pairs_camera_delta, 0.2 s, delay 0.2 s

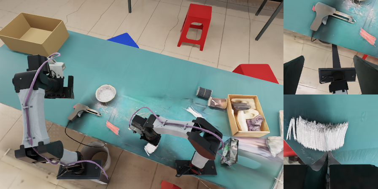R 80 277 939, 1 54 84, 48 -74 46, 0. L -372 7 788, 2 7 100, 100 1 -2, 87. Camera 978, 0 -53 -85

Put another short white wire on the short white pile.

R: position x=-1 y=-4 z=-4 rotation rx=+0.7 ry=-0.7 rz=+0.4 grip=+17 | L: rotation rx=+0.1 ry=+0.0 rz=+0.0
